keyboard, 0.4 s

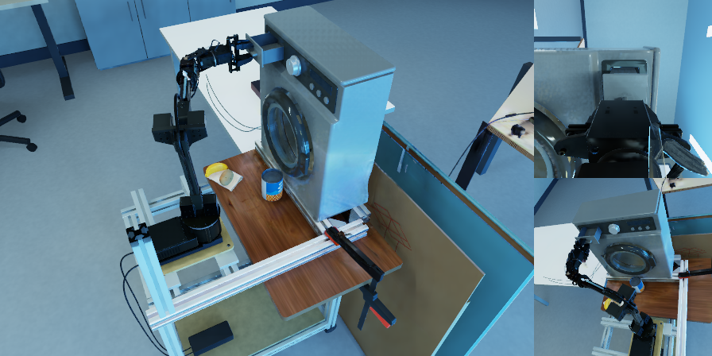R -54 504 989, 90 1 44, 1 -100 0, 25. Camera 934, -1 70 72, 100 1 0

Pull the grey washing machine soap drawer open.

> a8 f1 s7 e1 z11
